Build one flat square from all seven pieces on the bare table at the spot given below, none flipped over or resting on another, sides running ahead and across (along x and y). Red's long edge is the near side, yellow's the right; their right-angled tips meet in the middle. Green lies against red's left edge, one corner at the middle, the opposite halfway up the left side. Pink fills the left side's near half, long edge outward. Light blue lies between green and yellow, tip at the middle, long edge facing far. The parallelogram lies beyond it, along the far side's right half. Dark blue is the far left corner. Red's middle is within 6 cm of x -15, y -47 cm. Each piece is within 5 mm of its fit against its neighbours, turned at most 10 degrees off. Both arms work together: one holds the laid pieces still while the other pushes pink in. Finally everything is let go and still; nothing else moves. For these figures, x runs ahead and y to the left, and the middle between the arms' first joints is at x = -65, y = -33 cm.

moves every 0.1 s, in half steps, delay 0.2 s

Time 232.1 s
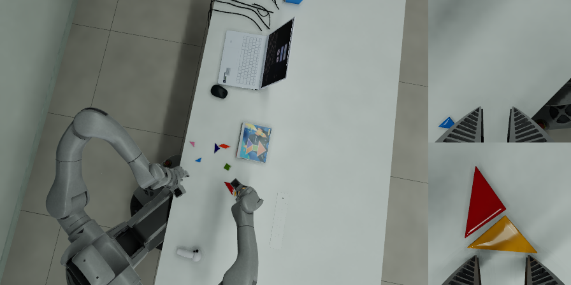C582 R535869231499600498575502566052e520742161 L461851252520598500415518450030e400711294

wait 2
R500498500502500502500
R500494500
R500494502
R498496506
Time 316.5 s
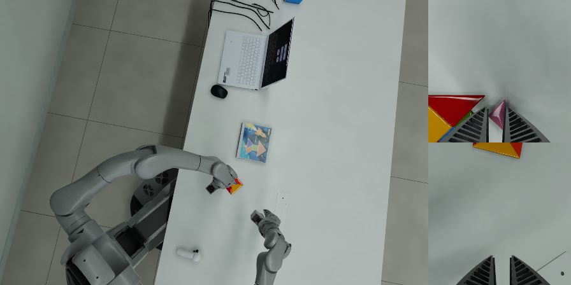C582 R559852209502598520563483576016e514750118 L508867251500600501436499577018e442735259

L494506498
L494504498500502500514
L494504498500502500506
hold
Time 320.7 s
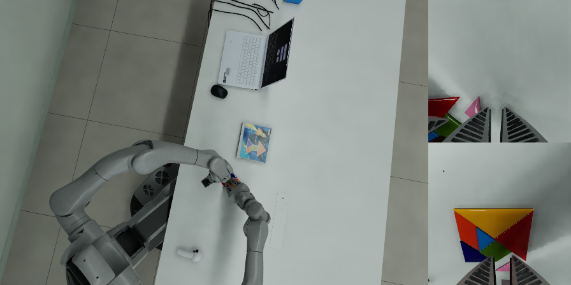C582 R516865247470586540423503437016e519762138 L503866258500600502443499582012e439732263

hold
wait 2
R500504500 L500504500
R502506498 L500508500
R502508498 L498510498
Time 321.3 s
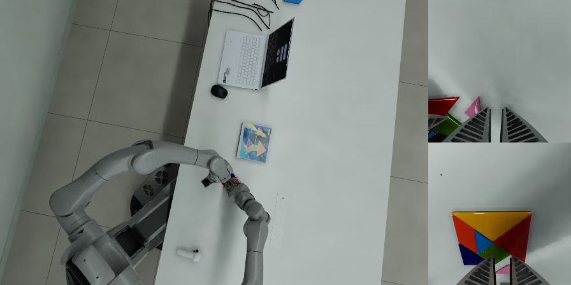C582 R516865246470587540423503437016e519762138 L504866258500600502443499582012e440732263

R500506500 L498508498
R498506500 L498506498
R498506500 L500506498
R498504500 L500506498
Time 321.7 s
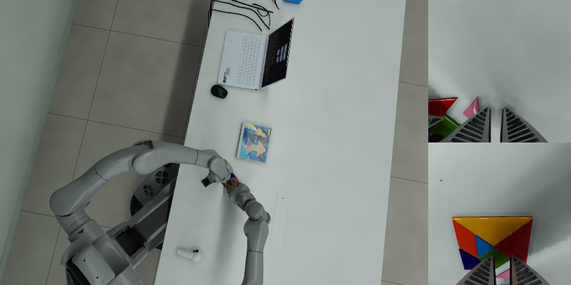C582 R517867246470587540422502437016e519763138 L503868258500600502443499582012e440733263

R498504502 L498504498
L498502496
R500504500
Re502490500
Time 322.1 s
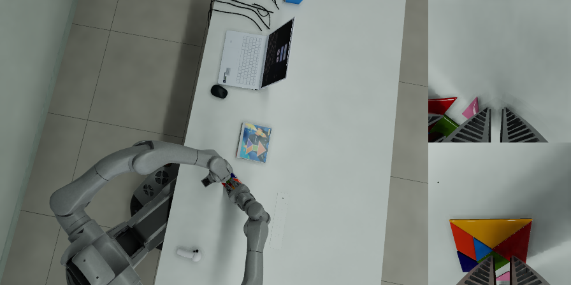C582 R516867246470587540423502437016e519763138 L503868258500600502443499582012e440733263

Re502490502
hold
hold
hold
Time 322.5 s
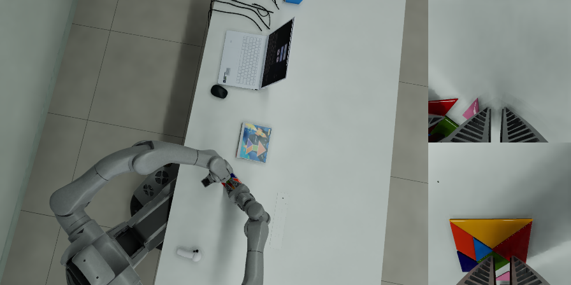C582 R516867246470587540423502437016e519762138 L503868258500600502443499582012e440734263

hold
L500502500
hold
R500504498
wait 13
L500500500500500502540
L500500500500500502540
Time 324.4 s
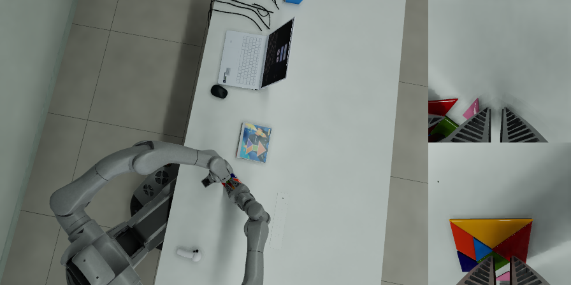C582 R516867246470587540423503437016e519762138 L503869258500600502443499582012e440734263

L498500498500500500530
L498500494498500500512
L501500492498500500508
L500500494
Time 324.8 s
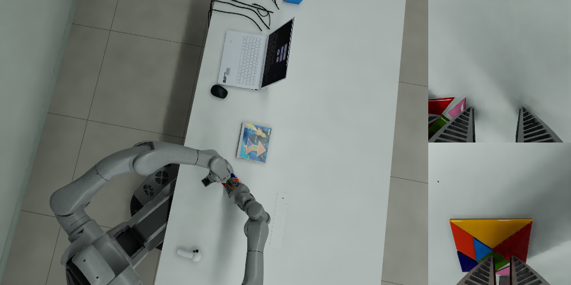C582 R516867246470587540423503437016e519762138 L503869258500600502443498582055e440734263

L500500494
L500500496
hold
L500500498500500500509
L500500498500500500509
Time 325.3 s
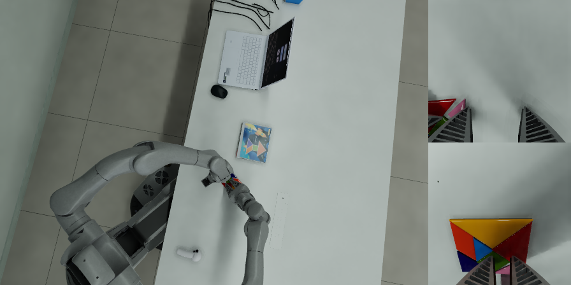C582 R516867246470587540423503437016e519762138 L503869258499600502443498582057e440734263

L502500498500500500507
hold
hold
hold
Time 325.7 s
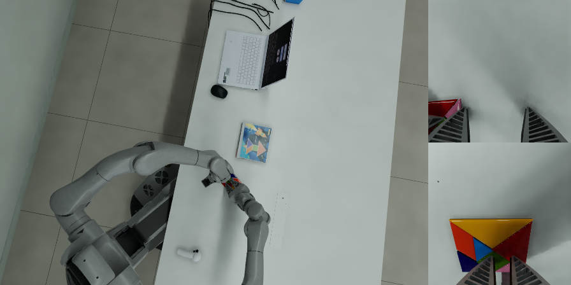C582 R516867246470587540423503437016e519762138 L503869258499600502443498582064e440734262

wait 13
R500502500 L498492500500500500487
R502502500 L496486502500500500487
R502500500 L499470510500498498493
R502498500 L501460516
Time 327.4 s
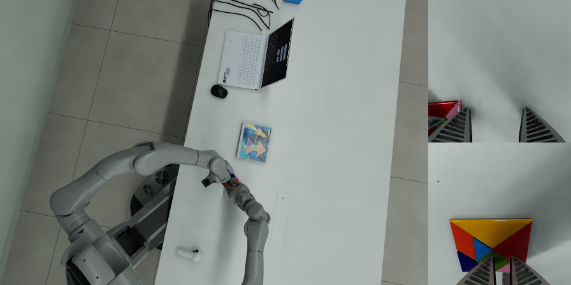C582 R516867246470587540423503437017e519762138 L503868257499600502443498582050e440733263

R500494500 L502434526
R500488500 L500414532
R509476489 L502422530
R517466479 L502442524
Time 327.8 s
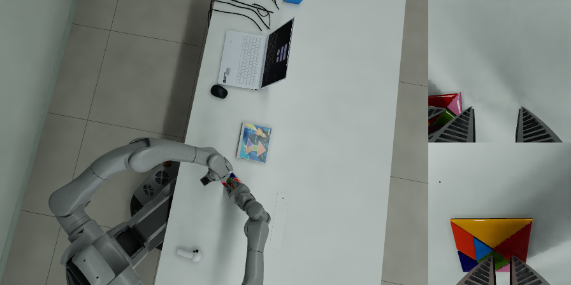C582 R517867246470587540423503437017e519761138 L502857261499600501442498582050e437727265

R537444462502500500534 L501470512
R547424451502500500534 L502488506
R545432459502500498519e497462462
R534448472e498466474
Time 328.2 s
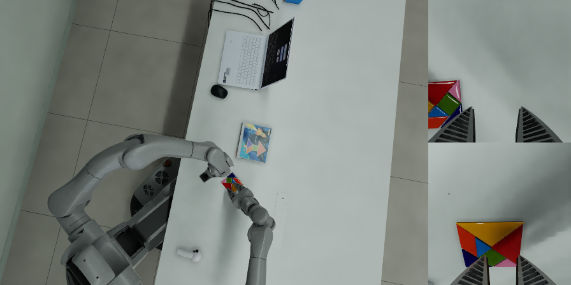C582 R521859239470587539423502437039e519758134 L502850264500600502442498582050e435722266

R517464493
R506480504
R496494504
R496496504
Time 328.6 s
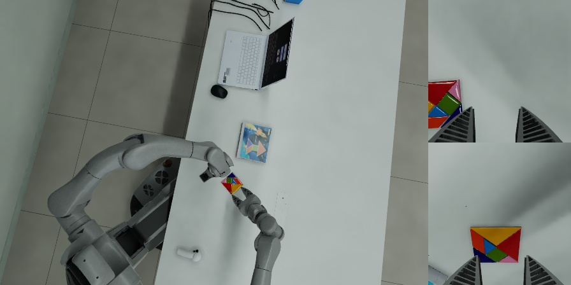C582 R527852234471587540423503437049e518753129 L502850264500600502442498582050e435721266

R496496504
R496496504
R498496502
hold
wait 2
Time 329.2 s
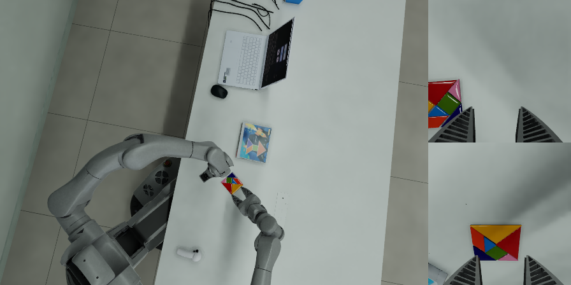C582 R527851234471587540423503437049e518753128 L502849264500600502442498582050e435721266

hold
hold
hold
hold
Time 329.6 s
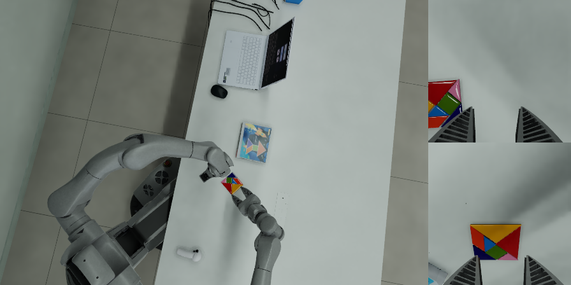C582 R526851234470587540423503436049e518753128 L502849264500600502442498582050e435721266

hold
hold
hold
hold
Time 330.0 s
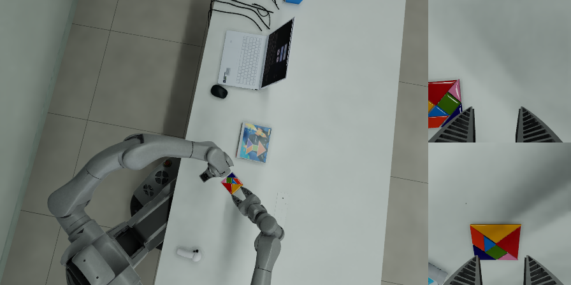C582 R526851234470587540423503436049e518753128 L502849264500600502442498582050e435721266

hold
hold
hold
hold
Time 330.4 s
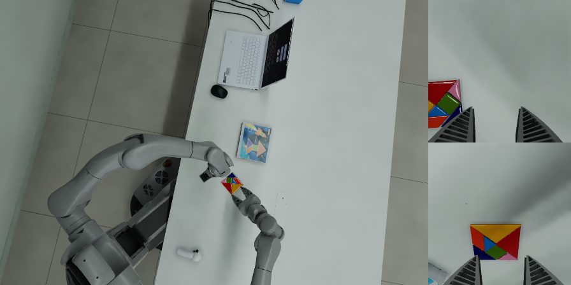C582 R526851234470587540423503436049e518753128 L502849264500600502442498582050e435721266

done
